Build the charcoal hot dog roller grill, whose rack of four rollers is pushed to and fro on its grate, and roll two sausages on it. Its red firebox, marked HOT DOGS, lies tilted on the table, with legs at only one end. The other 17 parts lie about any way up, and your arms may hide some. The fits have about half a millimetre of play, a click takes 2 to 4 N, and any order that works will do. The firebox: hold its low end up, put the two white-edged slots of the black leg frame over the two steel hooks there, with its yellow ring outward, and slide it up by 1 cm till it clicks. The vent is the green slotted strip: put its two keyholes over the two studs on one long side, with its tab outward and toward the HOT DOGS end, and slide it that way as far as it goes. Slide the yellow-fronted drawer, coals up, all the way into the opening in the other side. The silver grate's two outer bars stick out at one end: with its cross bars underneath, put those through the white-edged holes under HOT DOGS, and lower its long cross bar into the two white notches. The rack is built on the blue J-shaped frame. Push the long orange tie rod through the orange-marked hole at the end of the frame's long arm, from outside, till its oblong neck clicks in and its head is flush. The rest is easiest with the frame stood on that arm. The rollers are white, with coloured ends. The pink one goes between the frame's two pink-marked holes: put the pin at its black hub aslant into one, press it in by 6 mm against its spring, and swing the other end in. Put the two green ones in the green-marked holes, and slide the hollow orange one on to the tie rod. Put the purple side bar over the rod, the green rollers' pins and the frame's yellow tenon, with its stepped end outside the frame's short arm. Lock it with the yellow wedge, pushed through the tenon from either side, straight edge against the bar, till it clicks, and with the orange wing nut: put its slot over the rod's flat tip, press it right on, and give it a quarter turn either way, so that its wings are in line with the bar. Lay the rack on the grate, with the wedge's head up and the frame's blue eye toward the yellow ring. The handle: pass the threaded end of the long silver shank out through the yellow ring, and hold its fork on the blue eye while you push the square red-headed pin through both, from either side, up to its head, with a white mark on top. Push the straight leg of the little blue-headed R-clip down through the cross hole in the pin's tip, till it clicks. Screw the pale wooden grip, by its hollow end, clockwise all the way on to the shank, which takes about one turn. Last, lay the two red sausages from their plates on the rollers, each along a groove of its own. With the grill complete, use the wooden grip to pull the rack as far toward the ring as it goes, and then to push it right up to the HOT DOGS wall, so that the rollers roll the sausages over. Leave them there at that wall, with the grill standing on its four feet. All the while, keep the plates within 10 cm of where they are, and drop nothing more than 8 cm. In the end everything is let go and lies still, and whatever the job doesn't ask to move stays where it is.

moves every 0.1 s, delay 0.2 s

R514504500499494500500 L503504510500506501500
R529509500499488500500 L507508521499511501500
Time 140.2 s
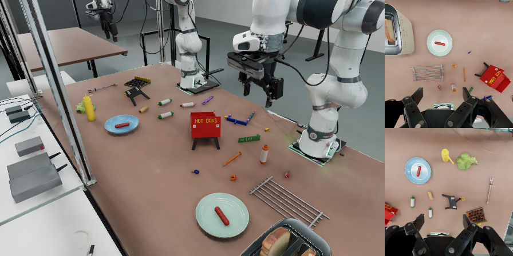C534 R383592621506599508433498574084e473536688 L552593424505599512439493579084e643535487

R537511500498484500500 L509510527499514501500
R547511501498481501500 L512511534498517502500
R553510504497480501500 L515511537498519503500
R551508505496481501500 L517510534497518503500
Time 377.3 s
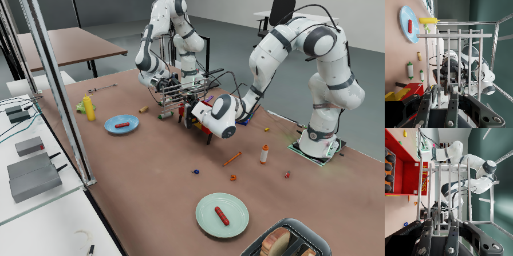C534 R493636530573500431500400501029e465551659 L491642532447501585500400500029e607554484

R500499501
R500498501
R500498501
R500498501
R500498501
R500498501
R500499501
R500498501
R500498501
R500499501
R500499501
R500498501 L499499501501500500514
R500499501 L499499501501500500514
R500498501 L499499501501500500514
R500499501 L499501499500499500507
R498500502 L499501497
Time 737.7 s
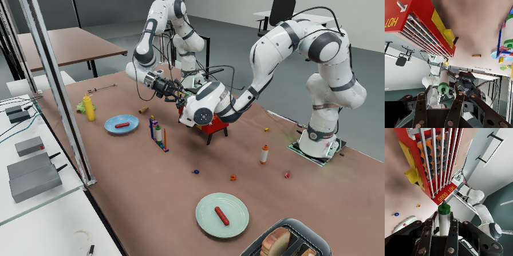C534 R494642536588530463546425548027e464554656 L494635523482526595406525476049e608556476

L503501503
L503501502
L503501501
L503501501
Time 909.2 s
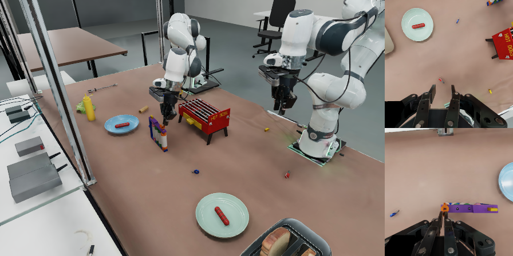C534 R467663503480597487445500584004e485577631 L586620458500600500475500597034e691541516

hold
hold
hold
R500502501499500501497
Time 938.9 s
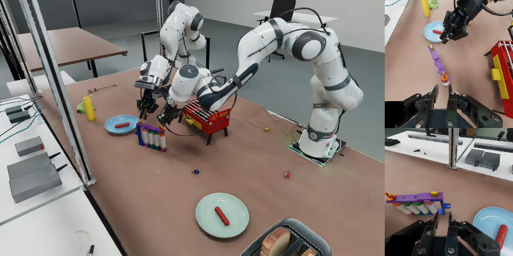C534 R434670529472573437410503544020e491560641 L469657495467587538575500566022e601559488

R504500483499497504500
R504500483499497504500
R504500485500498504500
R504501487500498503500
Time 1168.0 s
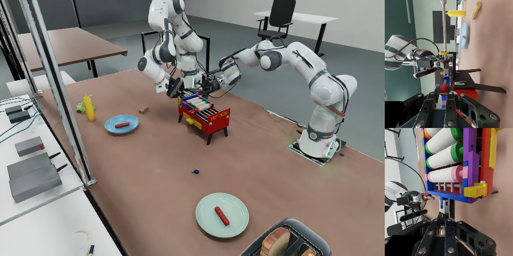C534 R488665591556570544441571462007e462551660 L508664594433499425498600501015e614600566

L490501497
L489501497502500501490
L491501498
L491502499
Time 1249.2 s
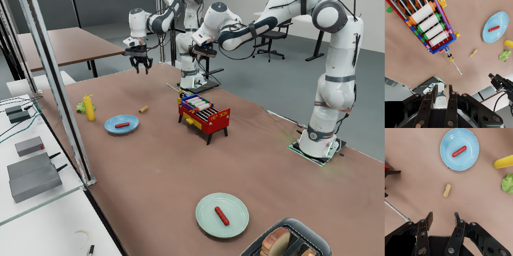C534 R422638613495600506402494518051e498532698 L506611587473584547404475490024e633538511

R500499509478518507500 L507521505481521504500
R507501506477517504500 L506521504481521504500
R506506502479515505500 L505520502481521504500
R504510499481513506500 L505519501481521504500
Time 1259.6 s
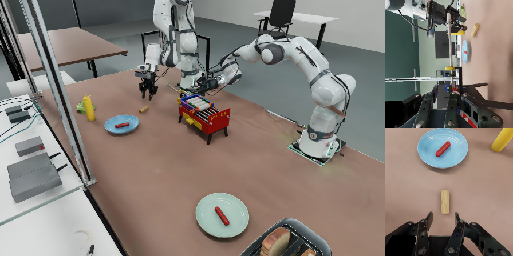C534 R424685616482593467413500549051e471536688 L500659599419498441499600498024e612589561

L492511497
L493510498
L494508498
L495506499
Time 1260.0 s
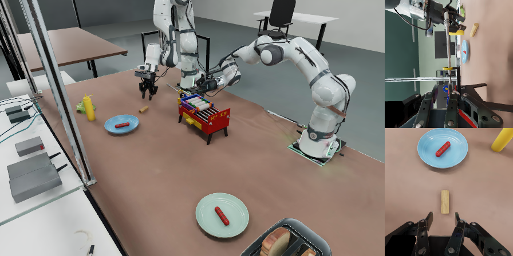C534 R424685616482593467413500549051e471536688 L499661598419498441499600498024e611590561

L496504500
L497503500
L497503500
L497503500
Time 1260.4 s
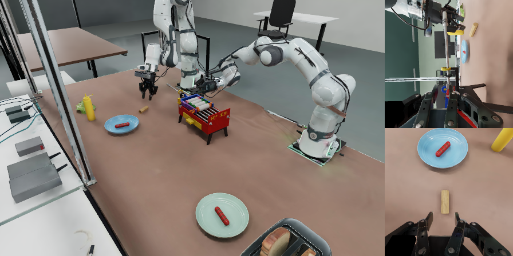C534 R424685616482593467413500549051e471536688 L498662598419498441499600498024e611591561

L497503500
L497503500
L497503499
L498503499
L498502499
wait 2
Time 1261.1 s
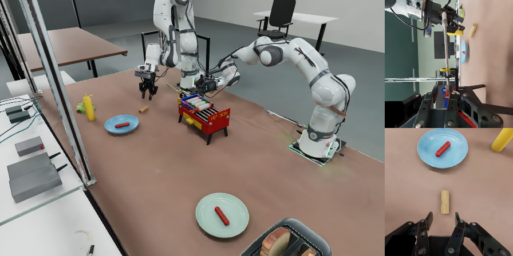C534 R424685616482593467413500549051e471536688 L498662598419499441500600499024e611591561

hold
R499508497
R498517495
R499524491500498499500
R502530489
R499528491
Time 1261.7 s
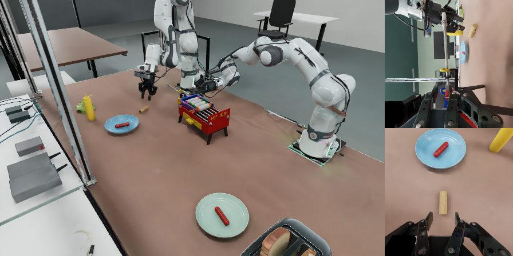C534 R423686616480592467413499549051e470537686 L497663598419499441500600499024e611591561

R495526492
R494523492
R495520492
R496516493
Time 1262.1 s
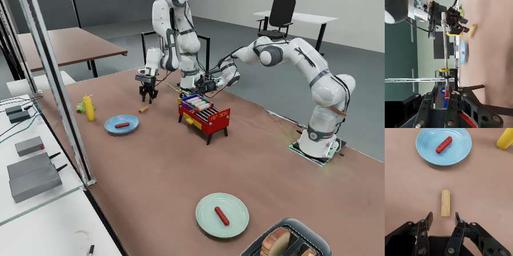C534 R423691614482593467412500548051e465540681 L497663598419500441500600500024e610591561

R497515493
R497515494
R497513495
R497513495
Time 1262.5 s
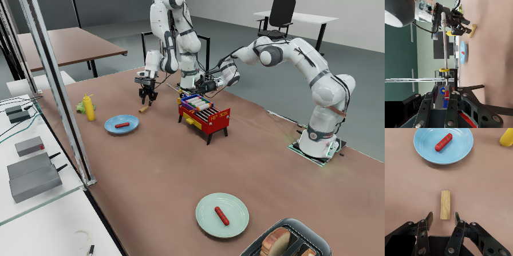C534 R423695613482593467412500548051e462542678 L497663598419500442500600500024e610591561

R496513495
R496512496
R497511496
R497510497
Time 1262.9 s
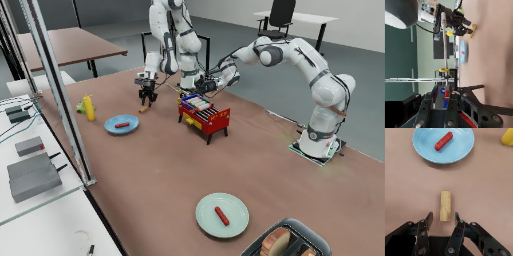C534 R422696612482593467412500548051e460544677 L497663598419500441500600500024e610591561

R498508497
R498507498
R498507498
R498507498
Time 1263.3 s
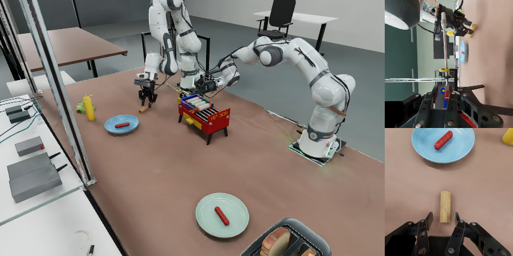C534 R422697612482593467412500548051e459544676 L497663598419500441500600500024e610591561

R498507498
R498507498
R498507498
R498506498
R499505498
R499503499
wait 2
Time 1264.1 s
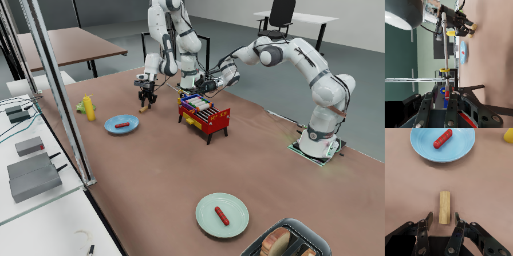C534 R422699612483593467412501548051e458545675 L497663598419500441500600500024e610591561

hold
hold
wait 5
R500499500500500500460
R500499500500500500460
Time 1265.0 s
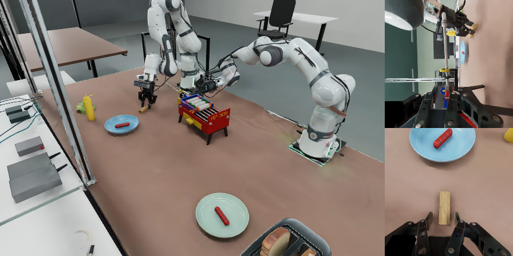C534 R422699611483593467412501548051e457546675 L497663598419500441500600500024e610591561

R500499500500500500460
R500499500500500500466
R500499500500500500476
R500499500500500500476
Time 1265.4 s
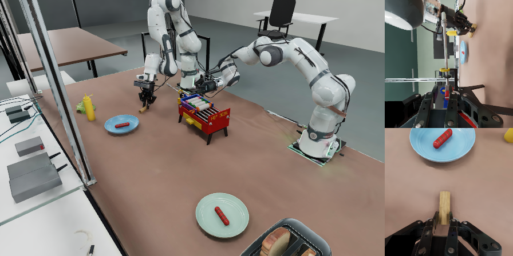C534 R422699611483593467412501548024e457546675 L497663598419500441500600500024e610591561

R500499500500500500476
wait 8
R501487500
R501475499
R498466501
R496459505502501501490
R492458512504502502490
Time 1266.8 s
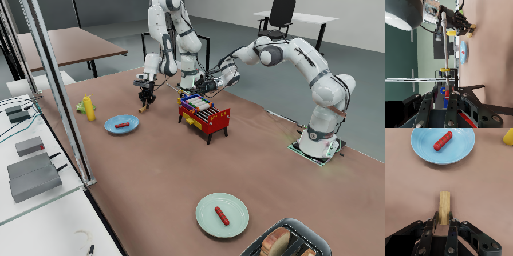C534 R421697610483593466412501547024e459545676 L497663598419500441500600500024e610591561

R491460517506502503490
R496461517505502503490
R499462516505502502490
R505463513502502500490
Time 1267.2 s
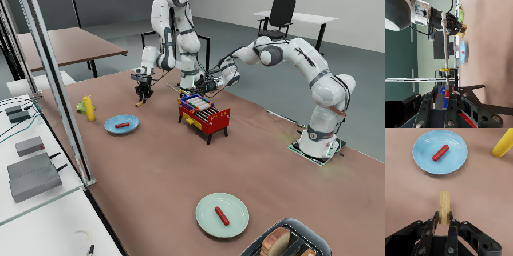C534 R417686610480593469412497547024e468539682 L497663598419500441500600500024e610591561

R510463509500502498490
R517467503498501495490e549489518
R523471495496501491490
R520481492496505487490
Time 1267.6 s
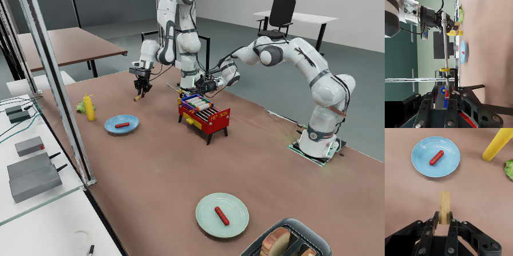C534 R416677613479594471413496550024e480534687 L497663598419500441500600500024e610591561

R514491492497509484490
R508502493498512481490
R505510493499515479490
R503513492500517478490
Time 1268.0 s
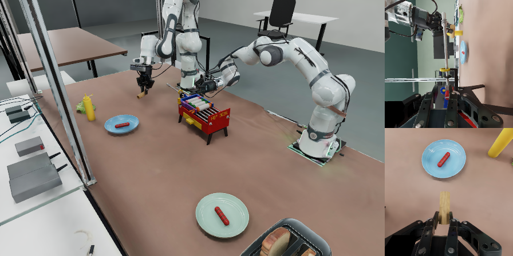C534 R423672611489594469416508553024e488533690 L497663598419500441500600500024e610591561

R501516491501518477490
R500518490502518476490
R499519490502518475490
R499518490502518475490
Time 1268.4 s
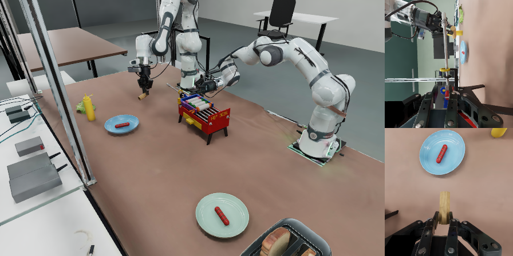C534 R425673610503595470427523565024e485533690 L497663598419500441500600500024e610591561

R498516490503519475490
R498514490503519475490
R499512490504518476490
R498510491504518476490
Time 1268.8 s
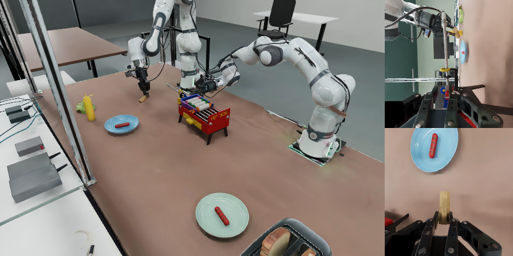C534 R427676609520593470446536576024e478535687 L497663598419500441500600500024e610591561

R498509492504518475490
R497507493505518475490
R496506494505517475490
R495505494506517475490
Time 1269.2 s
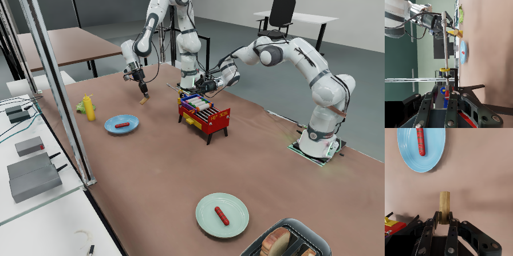C534 R428677607535589470467542584024e471537685 L497663598419500441500600500024e610591561

R495504495506517474490
R495503495506517474490
R494501496507516474490
R493500498507515474490
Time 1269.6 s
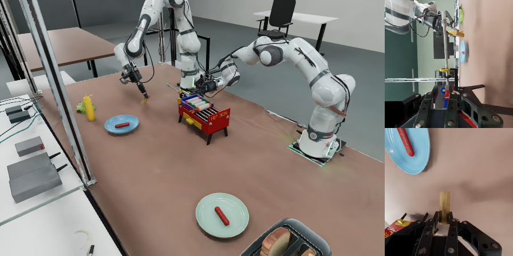C534 R428677607549581468490542590024e463540683 L497663598419500441500600500024e610591561

R492498498508515474490
R490497500508515474490
R490496501509514474490
R489495503509514473490
